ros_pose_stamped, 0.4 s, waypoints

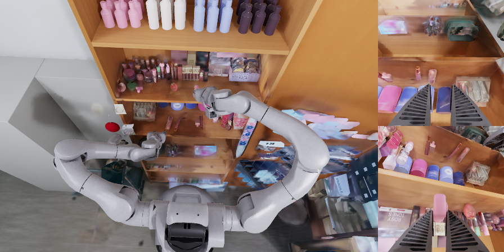R 591 -27 449, 71 25 -66, -33 94 0, 27. L 527 194 123, 71 0 -70, 0 100 0, 43. Camera -119 4 1270, 52 1 -85, 4 -100 2
right_pose: {position: {x: 0.5911, y: -0.0272, z: 0.4488}, orientation: {x: -0.152, y: 0.898, z: 0.070, w: 0.407}}
right_gripper: {position: 0.0266}
left_pose: {position: {x: 0.5269, y: 0.1936, z: 0.1231}, orientation: {x: 0.001, y: 0.923, z: 0.002, w: 0.385}}
left_gripper: {position: 0.0433}

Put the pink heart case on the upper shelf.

right_pose: {position: {x: 0.6139, y: -0.0147, z: 0.4439}, orientation: {x: -0.159, y: 0.893, z: 0.076, w: 0.414}}
right_gripper: {position: 0.0214}
left_pose: {position: {x: 0.5271, y: 0.1934, z: 0.1234}, orientation: {x: 0.001, y: 0.923, z: 0.001, w: 0.385}}
left_gripper: {position: 0.0445}
